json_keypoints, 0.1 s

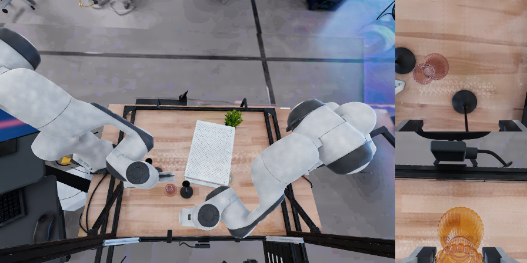R -306 4 116, 0 2 -100, -2 100 2, 37. L -152 227 196, 13 3 -99, -9 100 2, 61. Camera -324 60 1050, 44 -4 -90, 0 -100 4
{"right": {"points": [-305.5, 1.2, 236.4, -305.3, -24.7, 115.8, -306.4, 32.7, 117.1]}, "left": {"points": [-167.7, 223.3, 315.4, -156.0, 267.5, 197.2, -148.8, 186.6, 195.6]}}

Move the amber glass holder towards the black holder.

{"right": {"points": [-274.4, 9.5, 248.1, -273.7, -14.0, 128.1, -275.4, 32.7, 128.1]}, "left": {"points": [-164.7, 231.1, 305.8, -151.5, 272.2, 186.6, -147.0, 190.6, 187.0]}}
